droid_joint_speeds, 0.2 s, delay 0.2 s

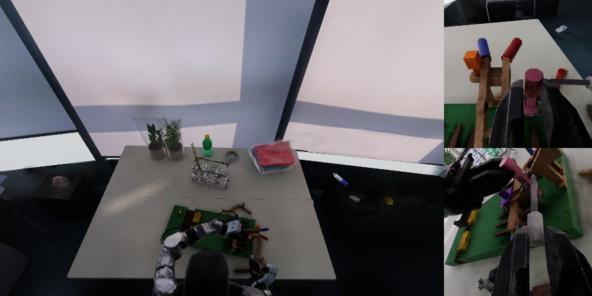R joints 50 -63 30 -43 70 -39 -5, 167 -171 89, 94 18 -31, -7 -75 -66, 13. L joints -68 18 -73 28 -55 -1 -42, 256 -157 112, -17 -95 -26, -98 17 0, 14. Camera -104 -17 1073, 69 -1 -73, 2 -100 3

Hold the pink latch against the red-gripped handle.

[-0.14, 0.06, 0.07, -0.01, 0.06, 0.13, -0.08, 1.00, 0.00, 0.00, 0.00, 0.00, 0.00, 0.00, 0.00, 1.00]
